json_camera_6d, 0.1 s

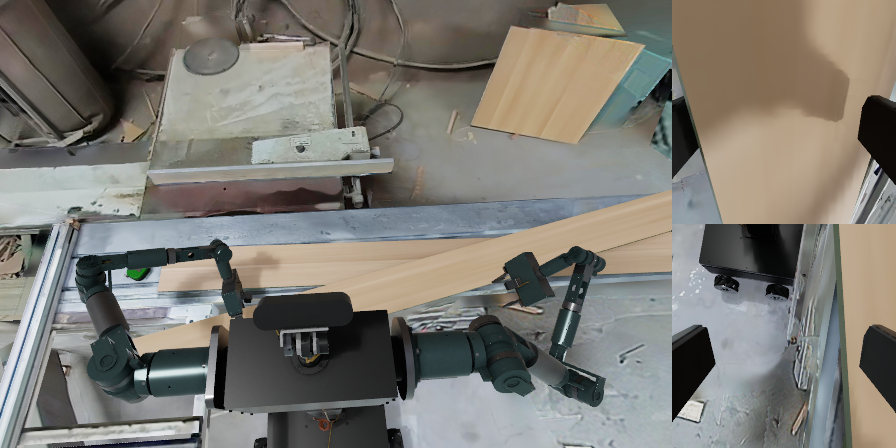R 560 233 1273, -41 52 75, -23 -85 47, 80. L -325 325 1307, 17 89 41, 22 37 -90, 80. Camera 1328, 0 -47 -88
{"right": {"position": [0.560, 0.233, 1.273], "rotation": [-0.883, -0.021, -0.469, -0.228, -0.854, 0.468], "gripper": 0.080}, "left": {"position": [-0.325, 0.325, 1.307], "rotation": [0.959, -0.248, 0.134, 0.222, 0.372, -0.901], "gripper": 0.080}}

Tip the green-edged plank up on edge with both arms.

{"right": {"position": [0.560, 0.233, 1.273], "rotation": [-0.883, -0.023, -0.469, -0.227, -0.853, 0.469], "gripper": 0.080}, "left": {"position": [-0.325, 0.327, 1.308], "rotation": [0.960, -0.247, 0.132, 0.220, 0.374, -0.901], "gripper": 0.080}}
